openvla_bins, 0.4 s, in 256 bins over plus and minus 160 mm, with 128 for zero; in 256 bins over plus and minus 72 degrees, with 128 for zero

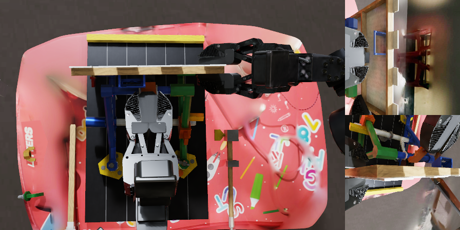R 61 -86 700, -77 -7 64, -1 -99 -12, 15. L -41 -26 622, -6 -86 51, 100 -2 8, 0. Camera 858, 8 -14 -99

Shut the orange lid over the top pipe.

128 128 128 128 128 128 0 127 136 138 128 128 128 0
